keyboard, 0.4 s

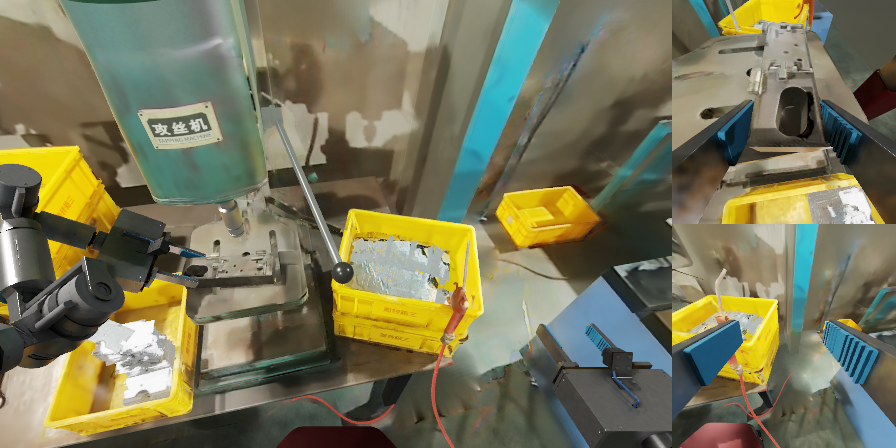R 387 519 213, -1 33 94, 100 1 1, 74. L -297 566 372, 78 62 5, 7 0 -100, 55. Base. Camera 882, 0 75 66, 100 0 0

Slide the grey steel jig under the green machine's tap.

L> w7 q2 x10
